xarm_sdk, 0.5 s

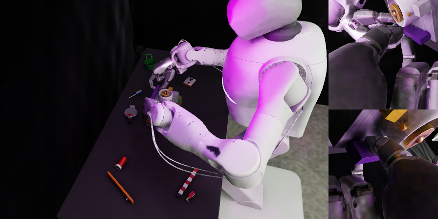R 474 -27 140, 8 49 -87, -99 13 -2, 12, tips -45 -84 197, -44 -102 196, -28 -77 98, -6 -78 91, 12 -85 82. L 423 110 198, -22 -80 -56, 92 2 -39, 5, tips -42 90 191, -42 101 190, -26 79 99, -6 81 93, 13 87 83. Camera 227 890 994, 16 -67 -72, -97 -22 0
right.set_servo_cartesian([473.9, -26.5, 139.5, -178.7, 29.9, -96.8])
right.set_gripper_position(110)
right.move_thumb(-44.7, -83.5, 196.6)
right.move_index(-43.6, -102.1, 195.7)
right.move_middle(-28.0, -77.1, 98.0)
right.move_ring(-6.4, -77.6, 91.5)
right.move_little(12.3, -84.7, 81.7)
left.set_servo_cartesian([423.2, 109.7, 198.3, -145.5, 46.9, 117.7])
left.set_gripper_position(45)
left.move_thumb(-41.6, 89.7, 190.7)
left.move_index(-41.8, 101.4, 190.1)
left.move_middle(-26.3, 79.3, 99.1)
left.move_ring(-6.1, 81.5, 93.5)
left.move_little(12.8, 86.6, 83.1)

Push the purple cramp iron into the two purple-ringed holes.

right.set_servo_cartesian([474.1, -26.3, 135.8, -178.6, 29.9, -96.7])
right.set_gripper_position(0)
right.move_thumb(-44.8, -83.3, 196.7)
left.set_servo_cartesian([423.4, 109.9, 198.4, -145.5, 47.0, 117.6])
left.set_gripper_position(40)
left.move_thumb(-41.9, 89.0, 191.0)
